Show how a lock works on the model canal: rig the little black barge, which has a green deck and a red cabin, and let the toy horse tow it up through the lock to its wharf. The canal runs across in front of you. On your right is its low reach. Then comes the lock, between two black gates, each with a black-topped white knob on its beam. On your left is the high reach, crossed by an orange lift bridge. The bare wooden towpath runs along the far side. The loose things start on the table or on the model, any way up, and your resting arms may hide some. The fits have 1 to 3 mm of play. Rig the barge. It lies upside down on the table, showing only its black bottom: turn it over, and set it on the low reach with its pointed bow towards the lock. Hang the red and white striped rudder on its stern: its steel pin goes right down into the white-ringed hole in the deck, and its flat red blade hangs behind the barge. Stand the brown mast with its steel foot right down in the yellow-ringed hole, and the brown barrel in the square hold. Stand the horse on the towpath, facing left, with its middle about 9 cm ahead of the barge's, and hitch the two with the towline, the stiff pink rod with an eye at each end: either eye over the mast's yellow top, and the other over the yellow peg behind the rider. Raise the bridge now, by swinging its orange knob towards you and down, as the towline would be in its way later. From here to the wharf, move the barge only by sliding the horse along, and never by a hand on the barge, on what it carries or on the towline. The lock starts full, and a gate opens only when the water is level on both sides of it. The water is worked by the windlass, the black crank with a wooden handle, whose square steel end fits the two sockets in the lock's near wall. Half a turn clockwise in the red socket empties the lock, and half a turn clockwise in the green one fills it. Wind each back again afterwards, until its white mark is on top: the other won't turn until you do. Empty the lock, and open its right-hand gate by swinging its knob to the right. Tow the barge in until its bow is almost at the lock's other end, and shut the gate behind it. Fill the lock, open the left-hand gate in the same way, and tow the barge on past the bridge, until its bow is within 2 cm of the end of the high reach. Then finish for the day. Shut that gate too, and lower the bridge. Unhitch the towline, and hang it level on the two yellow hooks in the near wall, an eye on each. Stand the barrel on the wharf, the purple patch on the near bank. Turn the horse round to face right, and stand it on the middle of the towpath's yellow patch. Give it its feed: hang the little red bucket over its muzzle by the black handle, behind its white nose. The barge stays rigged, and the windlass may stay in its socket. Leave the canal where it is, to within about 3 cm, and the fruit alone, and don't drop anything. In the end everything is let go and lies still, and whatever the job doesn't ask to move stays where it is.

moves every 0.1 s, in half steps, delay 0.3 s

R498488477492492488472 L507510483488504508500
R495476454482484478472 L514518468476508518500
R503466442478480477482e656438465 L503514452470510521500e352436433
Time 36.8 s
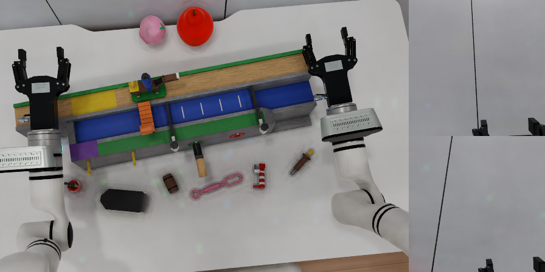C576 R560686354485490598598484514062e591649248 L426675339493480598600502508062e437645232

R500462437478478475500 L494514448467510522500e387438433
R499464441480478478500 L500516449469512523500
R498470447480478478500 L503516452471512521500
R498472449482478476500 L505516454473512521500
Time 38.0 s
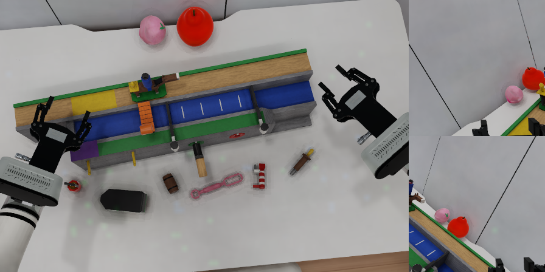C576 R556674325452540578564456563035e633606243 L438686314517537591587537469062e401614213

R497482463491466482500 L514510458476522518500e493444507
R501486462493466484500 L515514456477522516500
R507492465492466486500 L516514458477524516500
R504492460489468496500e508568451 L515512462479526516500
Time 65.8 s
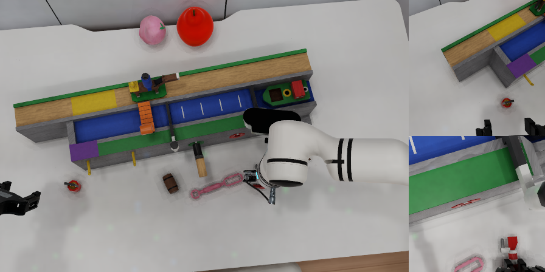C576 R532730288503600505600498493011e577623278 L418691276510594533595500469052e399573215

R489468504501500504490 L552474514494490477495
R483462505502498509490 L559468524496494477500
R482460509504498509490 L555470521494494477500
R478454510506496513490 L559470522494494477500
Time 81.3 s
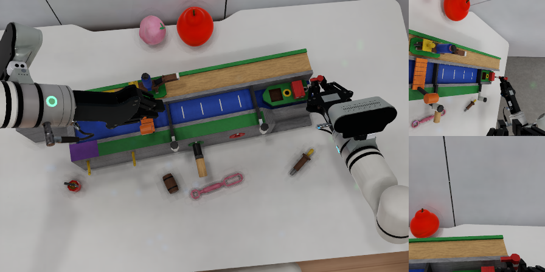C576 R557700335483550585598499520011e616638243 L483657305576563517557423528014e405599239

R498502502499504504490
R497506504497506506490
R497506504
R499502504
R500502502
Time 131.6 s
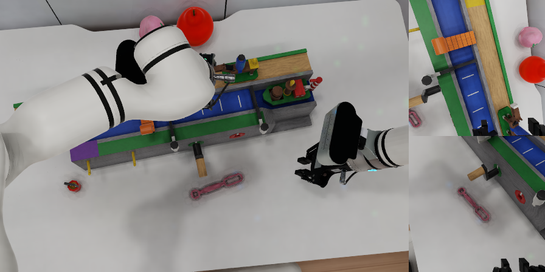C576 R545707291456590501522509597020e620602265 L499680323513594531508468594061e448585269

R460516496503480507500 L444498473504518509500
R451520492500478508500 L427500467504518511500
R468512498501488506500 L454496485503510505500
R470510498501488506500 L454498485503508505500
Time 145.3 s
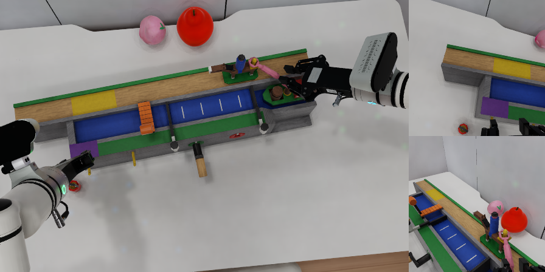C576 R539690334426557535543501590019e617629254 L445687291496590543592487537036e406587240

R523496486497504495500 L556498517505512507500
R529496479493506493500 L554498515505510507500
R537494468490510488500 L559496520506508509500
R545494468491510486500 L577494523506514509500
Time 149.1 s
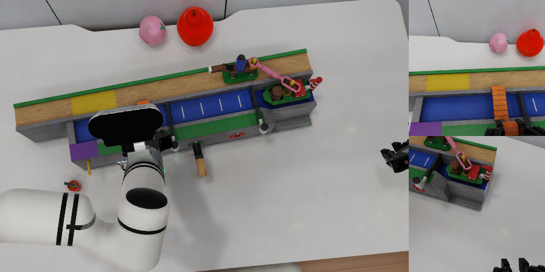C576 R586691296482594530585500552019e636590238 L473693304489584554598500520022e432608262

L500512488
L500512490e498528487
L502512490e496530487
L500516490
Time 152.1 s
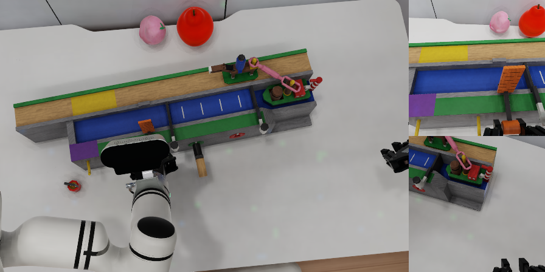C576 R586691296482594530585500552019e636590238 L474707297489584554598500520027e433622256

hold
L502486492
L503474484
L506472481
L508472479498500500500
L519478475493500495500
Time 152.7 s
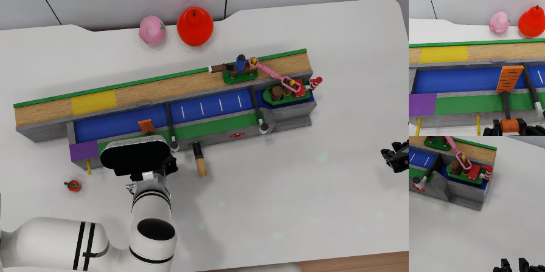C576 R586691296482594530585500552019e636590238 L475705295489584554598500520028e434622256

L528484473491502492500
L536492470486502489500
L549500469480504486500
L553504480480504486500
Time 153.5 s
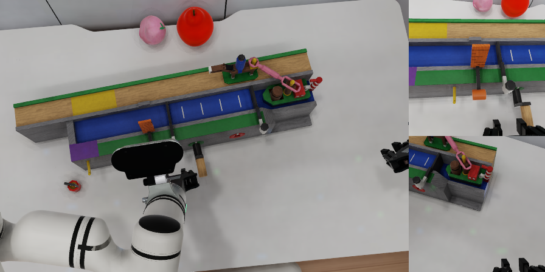C576 R586691296482594530585500552019e636590238 L489701286502593538598490518028e435619258

L519502508491502494500
L518502510493502493500
L513502509495500495500
L513500509494500497500
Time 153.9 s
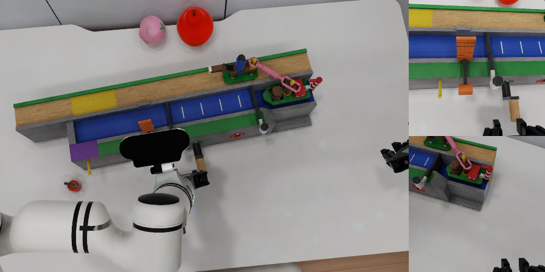C576 R586691296482594530585500552019e636590238 L493702286507595531597487518028e435618259

L513500507494500497500
L515500507495500495500
L513502505495502495500
L507500503
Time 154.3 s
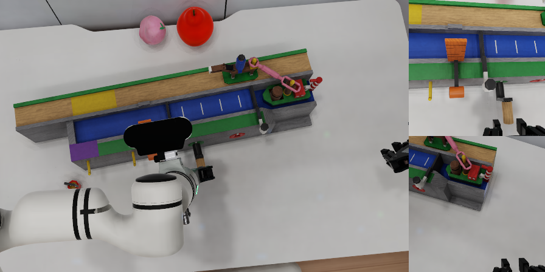C576 R586691296482594530585500552019e636590238 L495702288509596527597485518028e435617259

hold
hold
hold
L503518507
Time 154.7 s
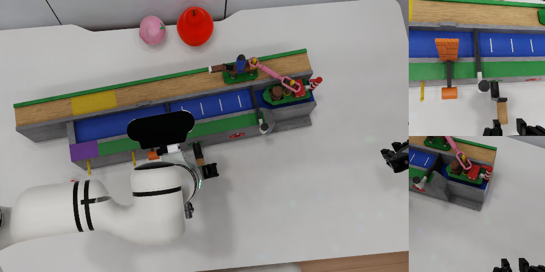C576 R586691296482594530585500552019e636590238 L497703288512596524597483518028e435617259

L506534511502498500500
L507532505
L507526503502500498500
L505524505
L504522503
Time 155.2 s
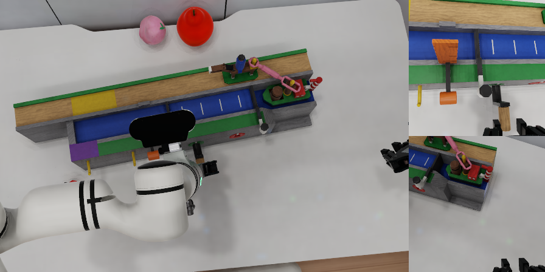C576 R586691296482594530585500552019e636590238 L498707290512596526597483519028e436619259

L506518501
L502514500
L502512500
L502514502
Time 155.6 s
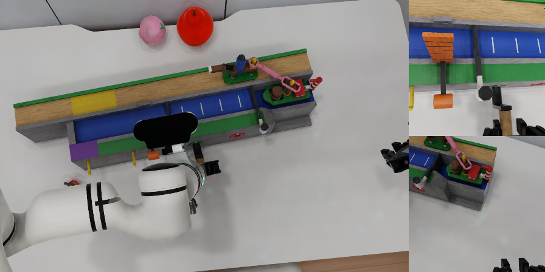C576 R586691296482594530585500552019e636590238 L499711291512596527597483519028e437622258

L504516501
L504514501
L502508498500500500472
L500502498500500500472
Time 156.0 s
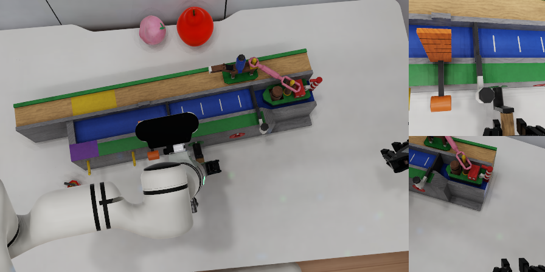C576 R586691296482594530585500552019e636590238 L499714292512596527597483519028e438623258

L500500498500500500484
L500500498500500500484
L500502498500500500484
hold
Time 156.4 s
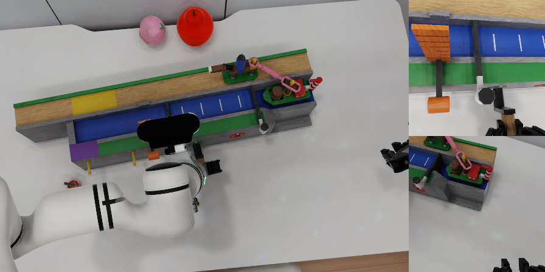C576 R586691296482594530585500552019e636590238 L499714292512596527597483518017e439623258

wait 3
L500496500493498497490
L498492502487498495490
L498494500493498497490
L498496500
L502498492
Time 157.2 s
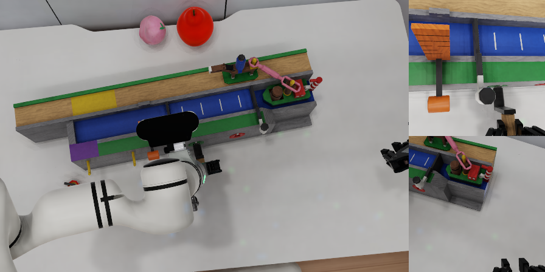C576 R586691296482594530585500552019e637590238 L499714292513596524596482519017e438623258

L500498490
L502498492
L502500492
L502500488
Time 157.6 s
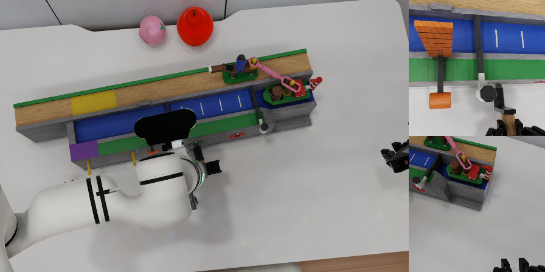C576 R586691296482594530585500552019e637590238 L499714290514597522596481521017e438622258

L502498488
L502498488
L502500488
L504500489
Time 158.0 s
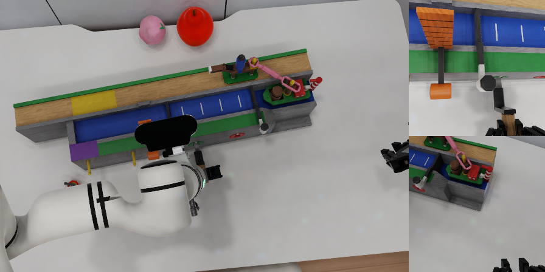C576 R586691296482594530585500552019e637590238 L500714288514597522596481521017e437623257

L502500490
L502500488
L502500488
L501498494
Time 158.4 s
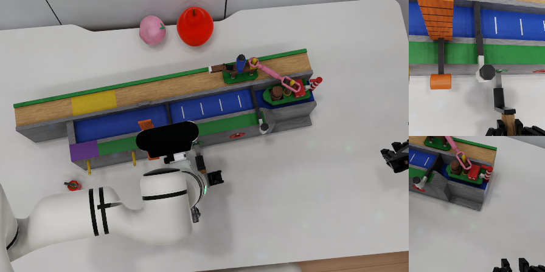C576 R586691296482594530585500552019e637590238 L500714286514597522596481521017e437624257

hold
hold
hold
L518500499
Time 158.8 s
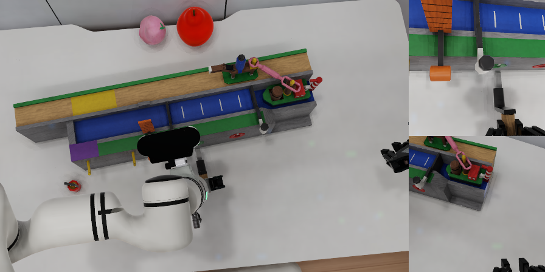C576 R586691296482594530585500552019e637590238 L501714284514597522596481520017e438624257

L537500497
L560498504
L565498513
L555498511
L545498509
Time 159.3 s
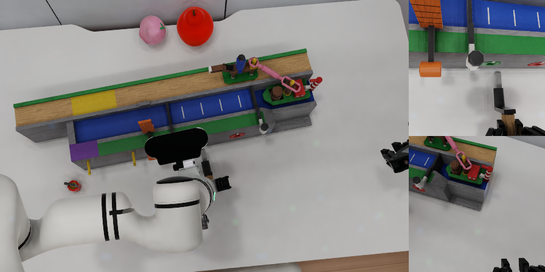C576 R586691296482594530585500552019e637590238 L506714284513597522596482521017e443625258

L537498509e538486515
L533498508e534484515
L527496509
L521498506
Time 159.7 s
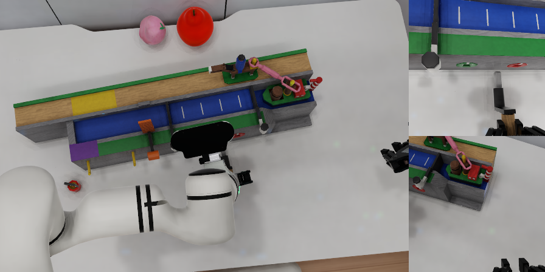C576 R586691296482594530585500552019e637590238 L515714286514597522596482521017e452625260

L520498504
L520498504
L520498504
L520500504e520484510
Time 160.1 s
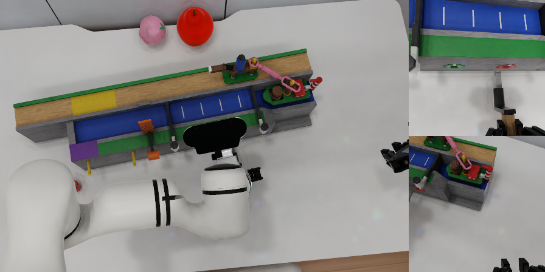C576 R586691296482594530585500552019e637590238 L519714288513597522596482521017e456623262

L514500503e517482509
L507496505
L501496504
hold
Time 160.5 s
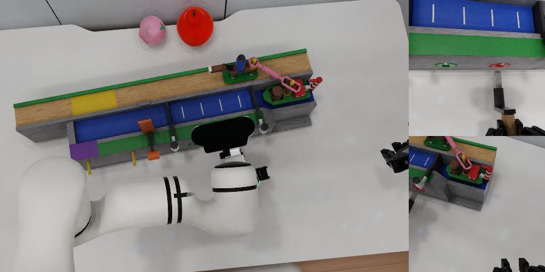C576 R586691296482594530585500552019e637590238 L523714288514597522596482520017e459622263

hold
L499498506500500502490
L498500510499500504490
L498500510
L501498504
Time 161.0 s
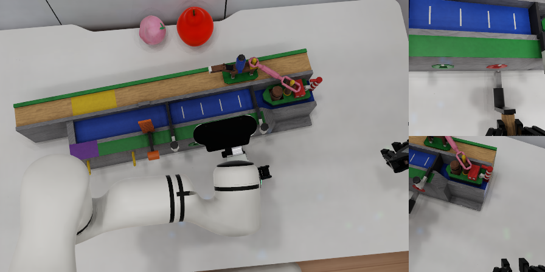C576 R586691296482594530585500552019e637590238 L522714289513597522596482521017e460621263

L501498504
L501500506e505486507
L500500508e505484507
L499496514
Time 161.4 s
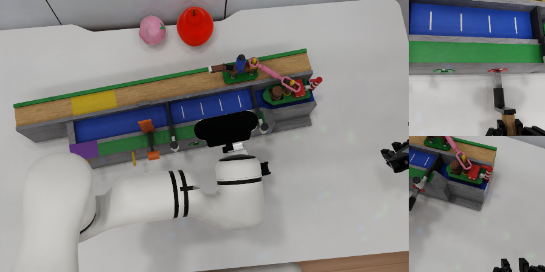C576 R586691296482594530585500552019e637590238 L522714290512597521596483521017e461620264

L499498514
L497498514
L497498516
L497500516
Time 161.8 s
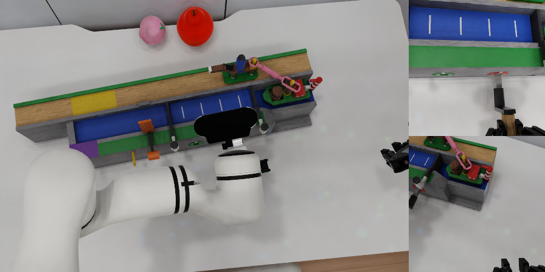C576 R586691296482594530585500552019e637590238 L522714292512597521596483520017e461618265

L499500514
L499498514e505486505
L497498514e505486507
L500500500
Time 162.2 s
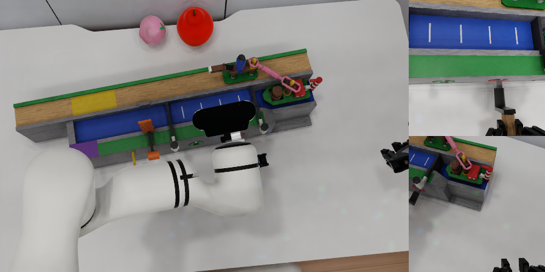C576 R586691296482594530585500552019e637590238 L521714295512597522596483520017e461617265

L500500500
hold
hold
hold
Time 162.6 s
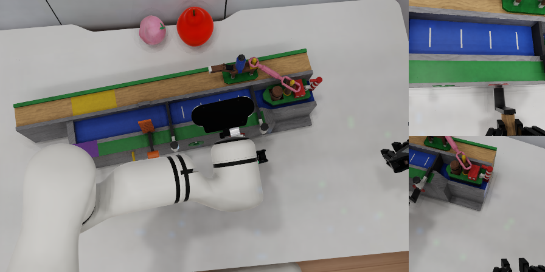C576 R586691296482594530585500552019e637590238 L521714296512597522596483520017e462616265

hold
L514500503
L526502505
L532510502
L533514500
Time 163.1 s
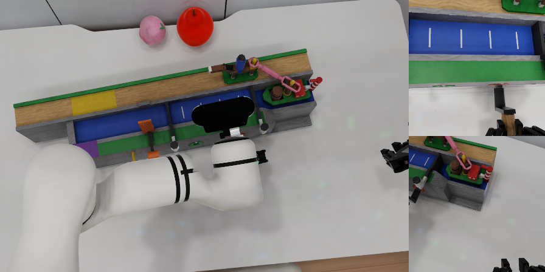C576 R586691296482594530585500552019e637590238 L521714297512597522596484521017e463616265

L527520499
L523524498
L517530497e527502495
L511532494e525500495
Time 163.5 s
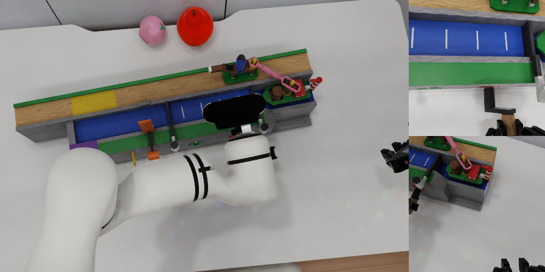C576 R586691296482594530585500552019e637590238 L527716298512597522596483521017e469617264

L505530493
L500530492
L492530490
L486530489
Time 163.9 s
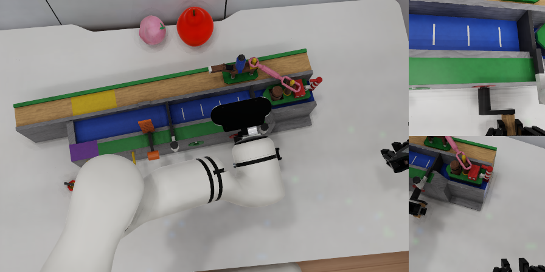C576 R586691296482594530585500552019e637590238 L529722299512597522596483520017e473619263

L480528488
L476524487
L480516488
L482510490e489496504
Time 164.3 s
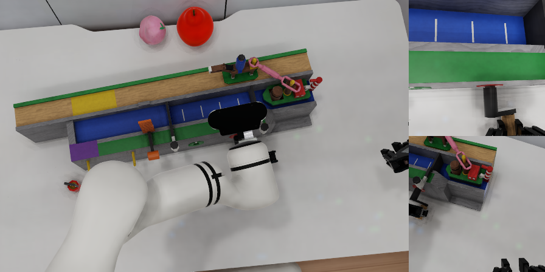C576 R586691296482594530585500552019e637590238 L527727298513597523596482520017e472621262

L482506490
L483504493
L487504495
L485504495
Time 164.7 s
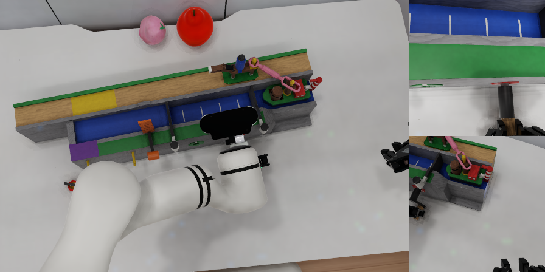C576 R586691296482594530585500552019e637590238 L524729297513597522596483520017e470622262

L483504495
L485502495
L493502497
L496502497
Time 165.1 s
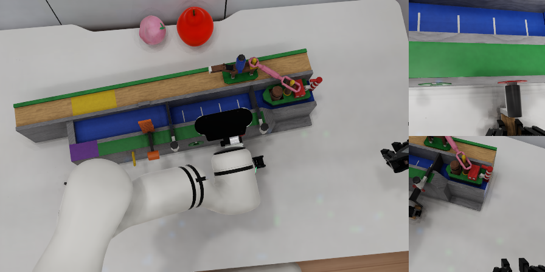C576 R586691296482594530585500552019e637590238 L521729296513597522596483520017e468621263

L496502497
L496502497
L496502497
L496502497
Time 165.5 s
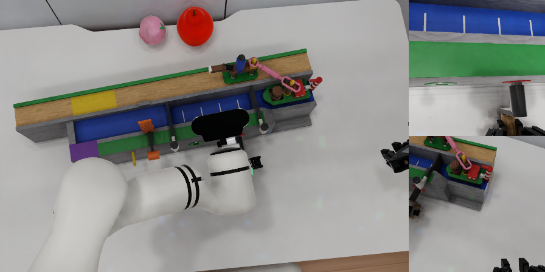C576 R586691296482594530585500552019e637590238 L520729296513597522596483520017e467621263

L496502497
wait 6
L514500501499500496490
L526500505500498492490
L533494506502500490490
L535486507502502490490
L535478507502502490490
L533472508504500489490
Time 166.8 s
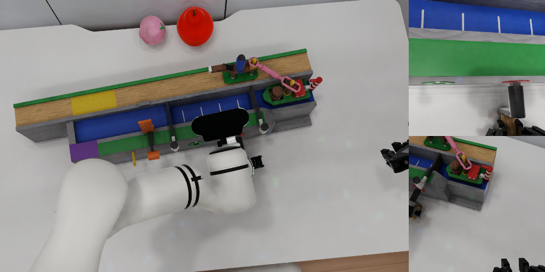C576 R586691296482594530585500552019e637590238 L523729296515597521596480522017e467621263

L524466511504500489490
L516464511504502491490
L506464511506502491490
L500464510506500491490
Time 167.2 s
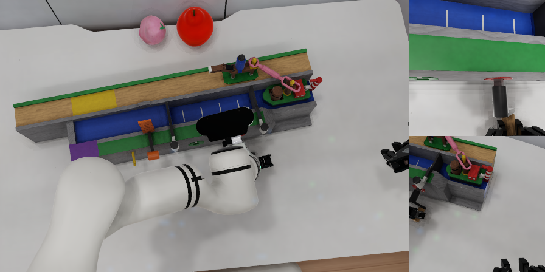C576 R586691296482594530585500552019e637590238 L527726296520595522594475522017e466621263

L490466508504500491490
L484468507504500491490
L476474508503498493490
L471480504503498493490
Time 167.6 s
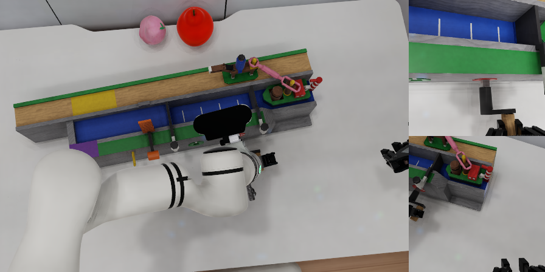C576 R586691296482594530585500552019e637590238 L529718296528593524592467520017e459618265

L473488505503498494490
L475496505
L475498503500498498490
L477500504e472512488
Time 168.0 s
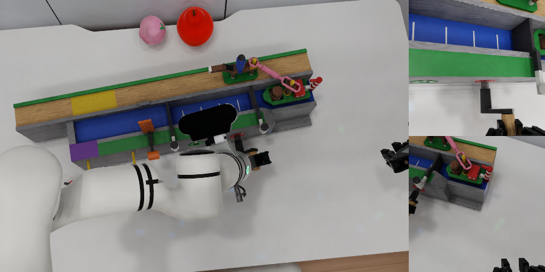C576 R586691296482594530585500552019e637590238 L526714296533591525590462519017e451616265

L477504504500498498490e474514487
L475506501
L477506502
L485504505
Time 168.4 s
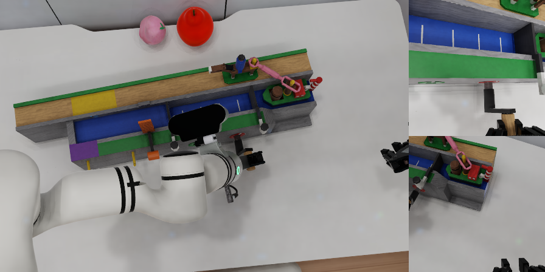C576 R586691296482594530585500552019e637590238 L523713296536590525589458519017e445617263

L493500507
L495500507
L497500507
L497500507
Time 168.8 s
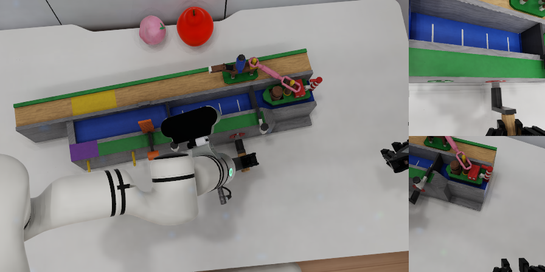C576 R586691296482594530585500552019e637590238 L521714295536590525589459520017e443618262

L497500507
L497500506
L497500506
L500500508
L504498509
L505498507
L504498501
L505498495
L506498489
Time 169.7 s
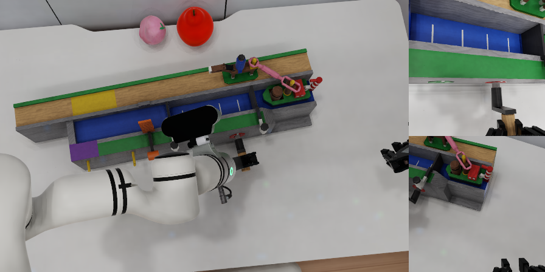C576 R586691296482594530585500552019e637590238 L521714295536590525589459520017e444618262

L507498487
L500500500500500500490
L500500500
hold
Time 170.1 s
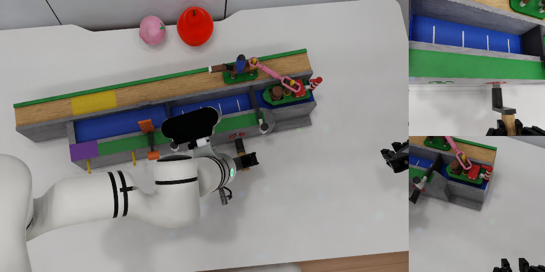C576 R586691296482594530585500552019e637590238 L521714295535590527589460520017e444618262

hold
hold
L502500498
L504500499
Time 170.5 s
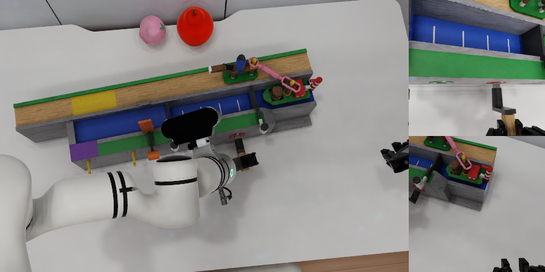C576 R586691296482594530585500552019e637590238 L521714295535590527589459520017e444618262

L506500499
L506500501
L506498501
L506498499
L507498497
L507498497
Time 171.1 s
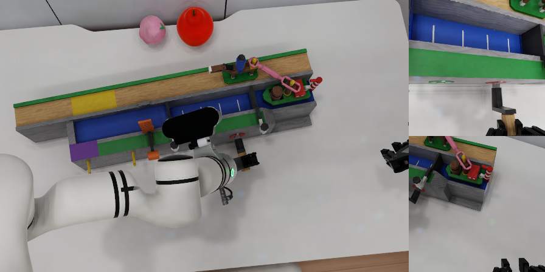C576 R586691296482594530585500552019e637590238 L521714295535590526589460521017e444618262

L508498491
L509498485
L509498485
L512500482
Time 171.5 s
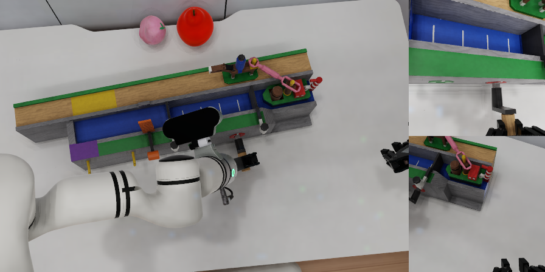C576 R586691296482594530585500552019e637590238 L521714295534590527589460521017e444618262

L512500482
L509498487
L509498483
L512498480e500516492
